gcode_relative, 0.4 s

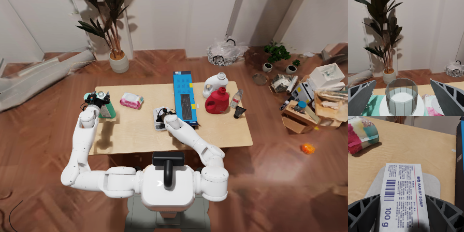R 567 50 57, 67 30 -68, 41 -91 0, 58. L 607 448 271, 97 -4 -24, -5 -100 0, 77. Camera -179 -6 1351, 50 -2 -87, 0 -100 2

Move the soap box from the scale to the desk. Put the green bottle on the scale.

T1 G91 G1 X0.0 Y1.3 Z1.4 A0.2 B0.2 C0.1 S17.9
T2 G91 G1 X2.0 Y0.0 Z-1.4 A0.0 B0.1 C0.5 S0.0
